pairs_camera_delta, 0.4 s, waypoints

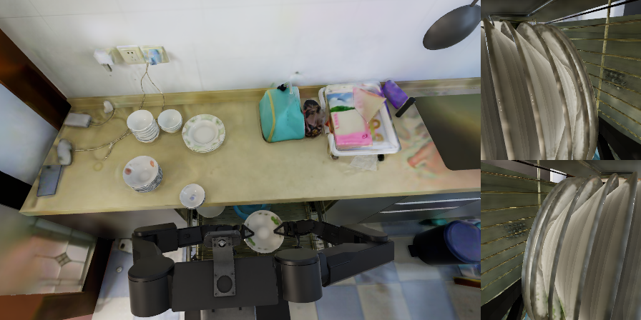R 191 359 1200, -85 29 44, -52 -31 -79, 67. L 40 373 1202, 87 22 44, -49 40 78, 69. Camera 1021, -1 -46 -89

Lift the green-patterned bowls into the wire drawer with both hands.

R: position x=+0 y=+34 z=+10 rotation rx=-3.3 ry=+0.2 rz=-1.1 grip=-6 | L: position x=+1 y=+25 z=+13 rotation rx=-0.4 ry=-0.3 rz=+1.3 grip=-6
